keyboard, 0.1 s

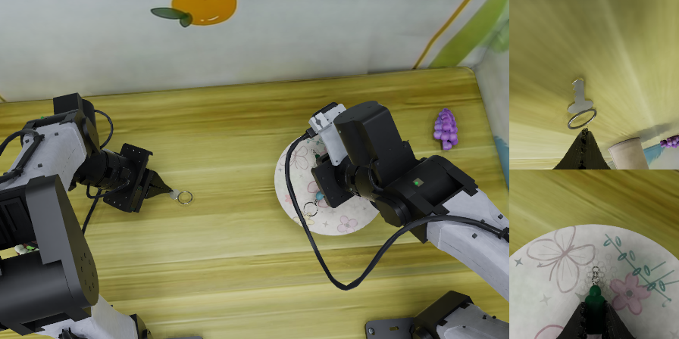R 110 712 289, -31 82 48, 84 0 54, 12. L -155 798 277, 58 81 5, 33 -29 90, 0. Camera 834, 0 93 36, 100 0 0

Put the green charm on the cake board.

R> f1 s1 x12 L> r1 w1
